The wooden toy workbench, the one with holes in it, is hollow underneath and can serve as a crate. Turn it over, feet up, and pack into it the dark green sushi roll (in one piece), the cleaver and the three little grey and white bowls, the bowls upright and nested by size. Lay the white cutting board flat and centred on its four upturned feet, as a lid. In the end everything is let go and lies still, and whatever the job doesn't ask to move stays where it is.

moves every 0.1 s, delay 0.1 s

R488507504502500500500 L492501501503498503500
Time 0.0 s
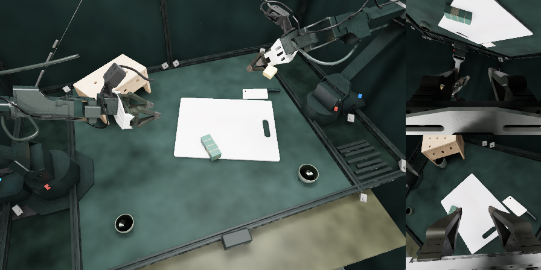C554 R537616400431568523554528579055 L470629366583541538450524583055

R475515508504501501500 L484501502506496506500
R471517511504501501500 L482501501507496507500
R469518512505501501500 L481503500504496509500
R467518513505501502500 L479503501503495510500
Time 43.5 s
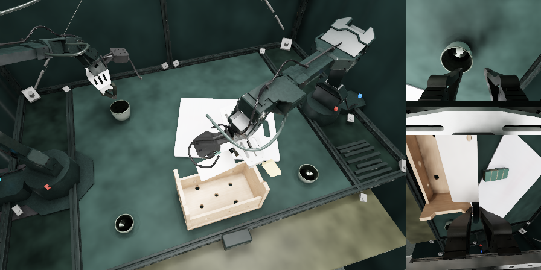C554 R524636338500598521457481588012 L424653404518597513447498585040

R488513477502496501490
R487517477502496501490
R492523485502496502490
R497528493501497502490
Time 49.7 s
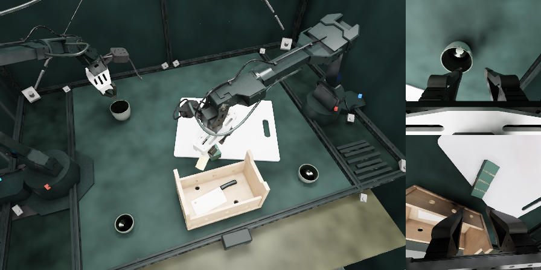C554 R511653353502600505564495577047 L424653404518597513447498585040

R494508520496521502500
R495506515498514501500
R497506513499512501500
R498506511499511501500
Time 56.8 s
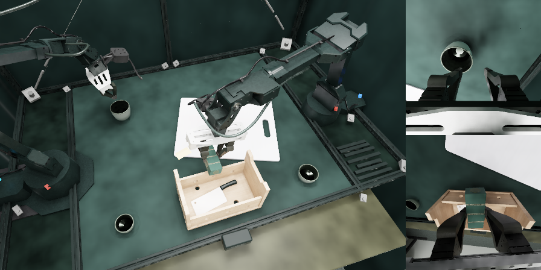C554 R507645333483598492592519534034 L424653404518597513447498585040

R500514458499502503500
R499521460499502503500
R499522469
R500526482
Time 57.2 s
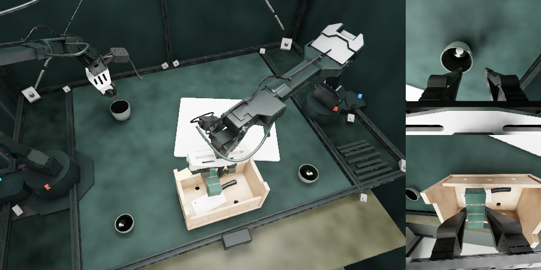C554 R508650321479597491592523531034 L424653404518597513447498585040

R500528492
R500530497
R502529499
R503525500
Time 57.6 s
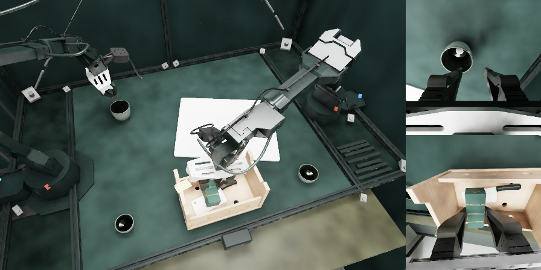C554 R507656320478597490592524531034 L424653404518597513447498585040

R503522500
R504521500
R504520500
R504519499
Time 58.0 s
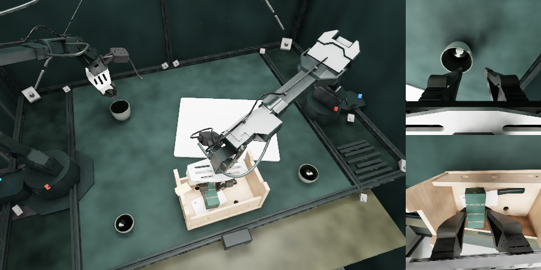C554 R507659320478597490592524531034 L424653404518597513447498585040

R504520500
R504520500
R504517500
R504514500
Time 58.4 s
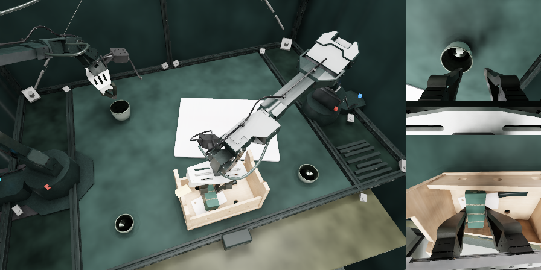C554 R507661320478597490592524530034 L424653404518597513447498585040

R504512500
R504512500
R504512500
R504511500
R504508500
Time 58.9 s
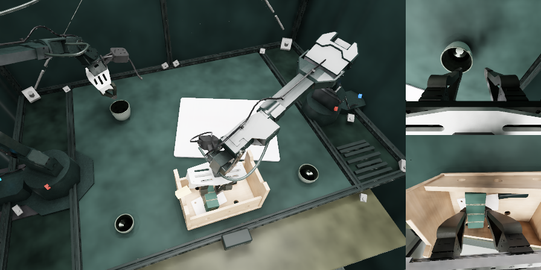C554 R507663320479597491592523531034 L424653404518597513447498585040

R502505500
R501503500
hold
hold
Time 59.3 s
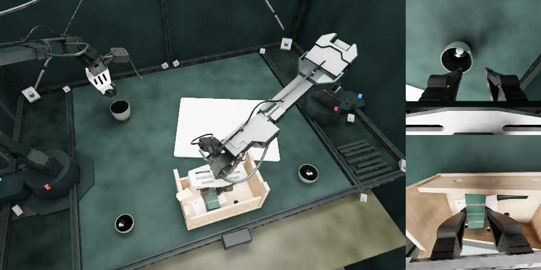C554 R508664320479597492592522531034 L424653404518597513447498585040

hold
hold
R500499500500500501514 L500512501
R500499500500500501509 L499525503
L499531501
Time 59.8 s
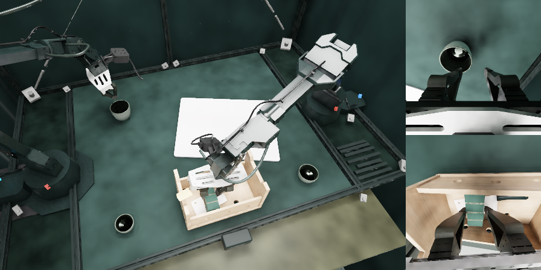C554 R508665320479597492592523531044 L424656405519597514448498585040

L498529500
L498518498
L498509498
R500484500 L498505498
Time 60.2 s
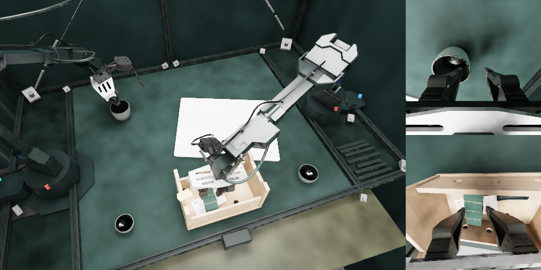C554 R508665320479597492592523531043 L424662406519597514447497585040

R501469500 L498504497
R500465498 L498503498
R500458497 L499503498499500500494
R500453497 L499503498499500500494
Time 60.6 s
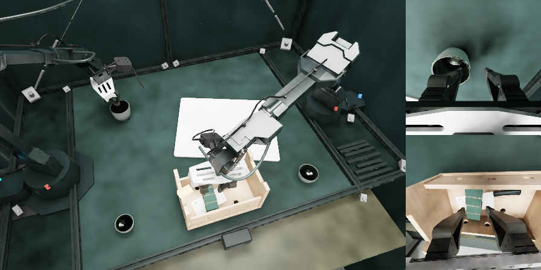C554 R509656321480598493593521531043 L424663405519597514447498585037

R501448498 L499502499500500500488
R511451498503495505500 L500501500500500500488
R521456498507491507500 L500501500500500500488
R522465496507490507500 L500500500500500500488
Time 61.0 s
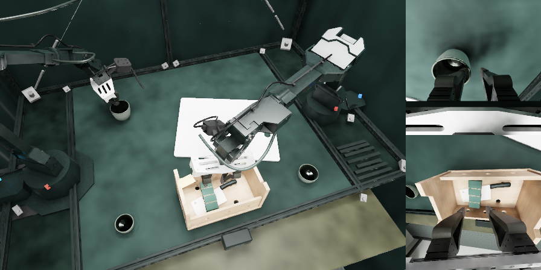C554 R512644321477597497591523535043 L424663405519597514447498585022

R526470497509489507500 L500500500500500500488
R529474501512488507500 L500500500500500500490
R522481502510491505500 L500500500500500500493
R525480500510490506500 L500500500500500500495
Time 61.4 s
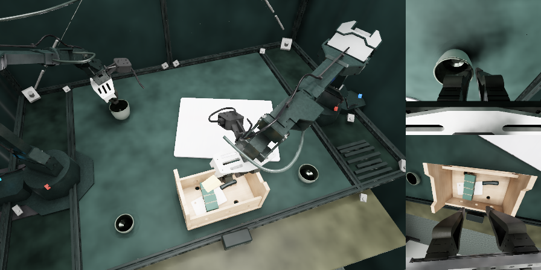C554 R522635320469595505583525550043 L424663405519597514447498585004

R528479502512489507500
R522482502509491506500
R525481500510490506500
R526479502512489507500 L500500500500500500504
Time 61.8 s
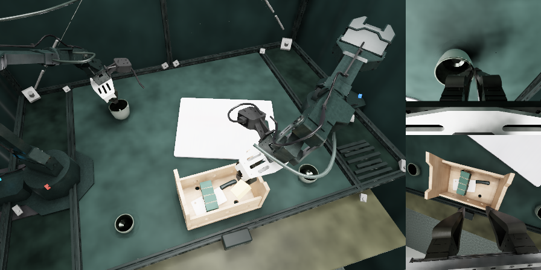C554 R530631320462592511576524561043 L424663405519597514447498585004

R521482503509492505500
R524482501510490505500
R526479503512489507500
R521483502510491506500
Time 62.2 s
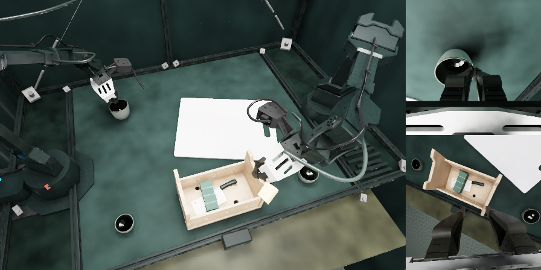C554 R538625322454587518566521572043 L424663405519597514447498585004

R525481500510490506500 L500485500
R528479502513489507500 L500471500
R534475502515487508500 L501463502
R537474500515486508500 L501463504
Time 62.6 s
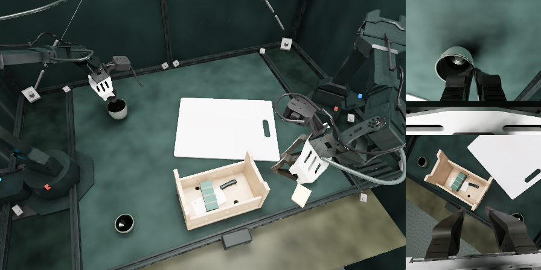C554 R549618322444580522554515583043 L423657404518598512448499585003

R531477501513488508500 L501475504
R523481502511491507500 L501485505
R517486502509494505500 L502491505
R513489502507495504500 L502492505
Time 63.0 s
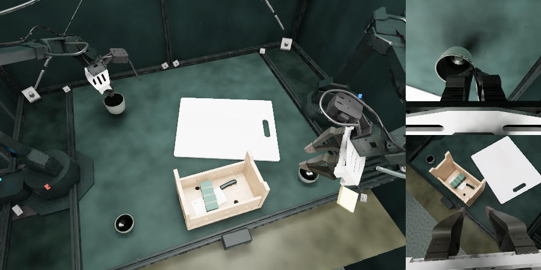C554 R559612322435572525542507590043 L423653404518598512448499586003

R509491502505496503500 L502493505
R507492502504497502500 L502492505
R506494501504497502500 L502494504
R507494500504497502500 L501497502
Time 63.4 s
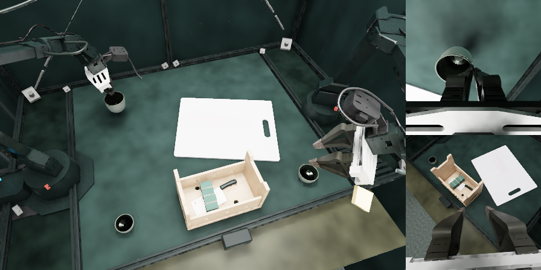C554 R562610322432569525538504592043 L423652405519597513448499585003

R507494500503497502500
R507493501503497502500
R505494501503498502500
R503496501502499502500
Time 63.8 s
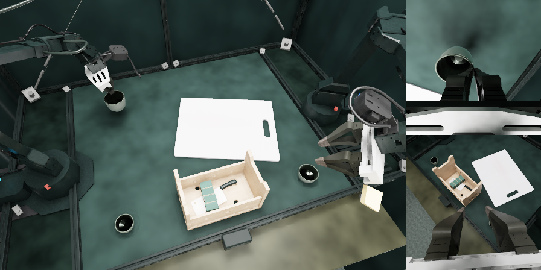C554 R564608322430566525535502594043 L424651405519597513448498585003

R501498500
hold
hold
hold
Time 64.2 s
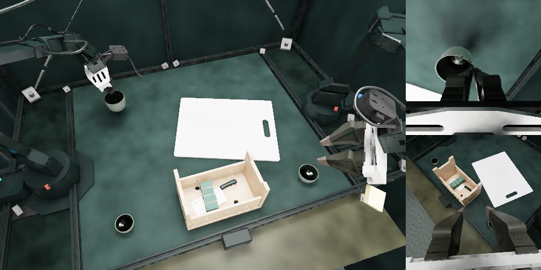C554 R565608322429566525535502594043 L424651405519597514447498585003

L511495492
L523489483
L526489480
L528488478
L528487477
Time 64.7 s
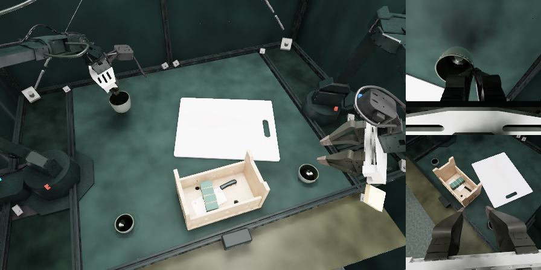C554 R564608322429565525535502594043 L432647399519597514446498584003

L530486475
L521491482
L521491482
L523490481
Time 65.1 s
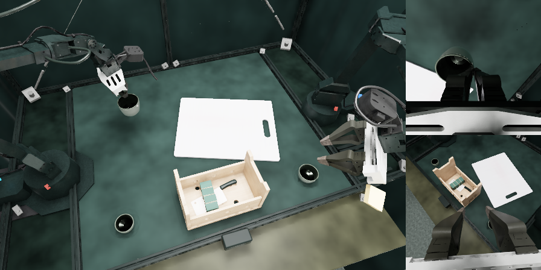C554 R565608322429565525535501594043 L440643393519597514446499584003

L530488476
L522492482
L521493483
L524493480
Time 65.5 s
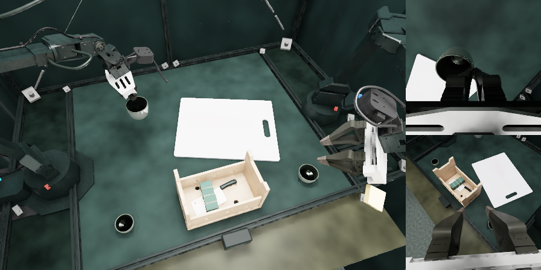C554 R565608322429565525535501594043 L449640387519597514446499584003

L532492475
L522496481
L522499483
L524500481
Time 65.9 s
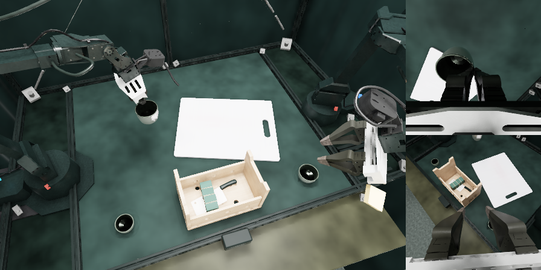C554 R565608322429565525535501594043 L459637379520597514446499584003

L532499475
L523499481
L522501482
L525502482
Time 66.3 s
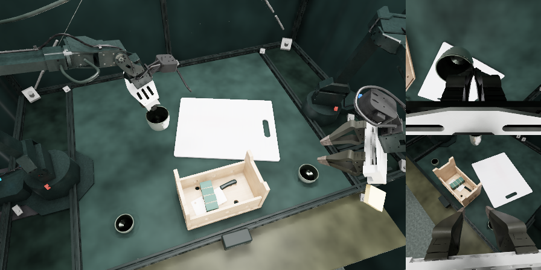C554 R565608322429565525535501594043 L469636373520597514446499584003

L532502475
L522502482
L522502482
L525502482
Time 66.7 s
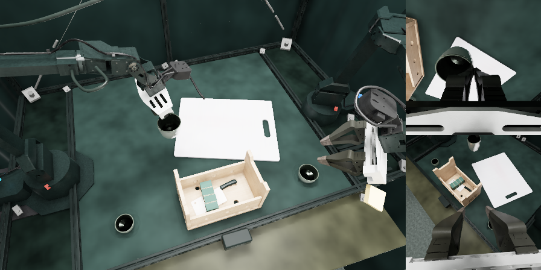C554 R565608322429565525535501594043 L478636366520597513446500584003

L531502475
L522502481
L522502482
L526502482
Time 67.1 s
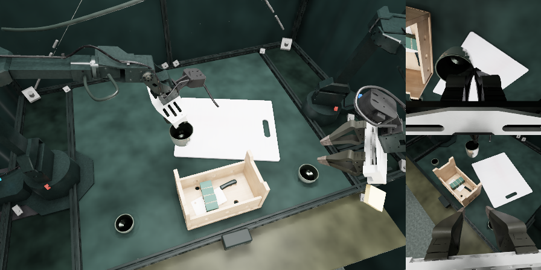C554 R565608322429565525535501594043 L486637360520597513446500584003

L531503476
L522502481
L521503482
L525504481
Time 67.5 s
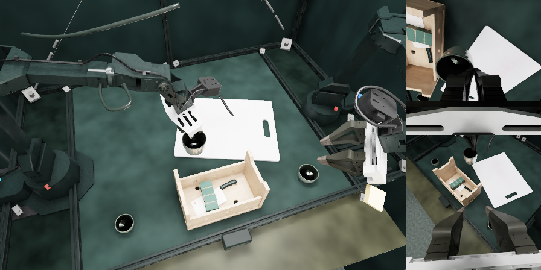C554 R565608322429565525535501594043 L497637353520597513446500584003

L531505476
L522503481
L522503482
L525504482
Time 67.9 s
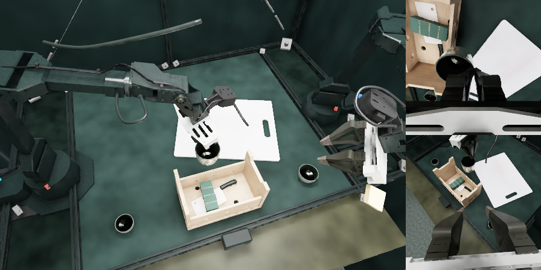C554 R565608322429565525535501594043 L506639346519597513446500584003

L531505476
L521504482
L520503482
L522503484
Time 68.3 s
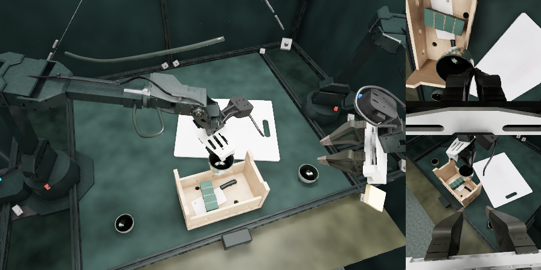C554 R565608322429565525535501594043 L514641340519597513447500585003

L522503483
L519503483
L514501488
L511499491
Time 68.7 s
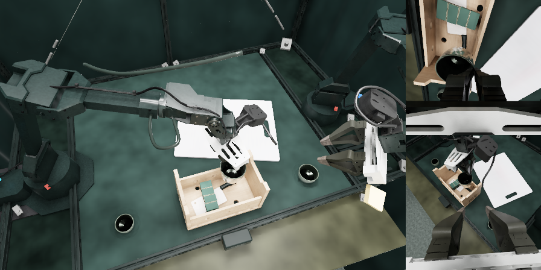C554 R565608322429565525535501594043 L521643335519597513447499585003

L509499493
L509498494
L507499495
L506499494
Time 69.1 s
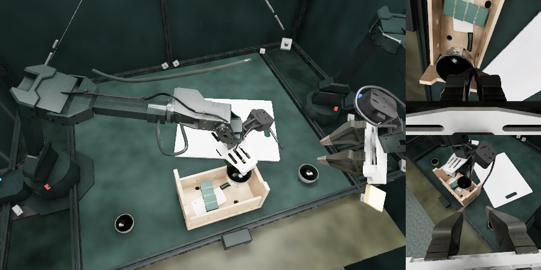C554 R565608322429565525535501594043 L525643333519597513447499585003

L506499494
L506498494
L505497496
L502497498
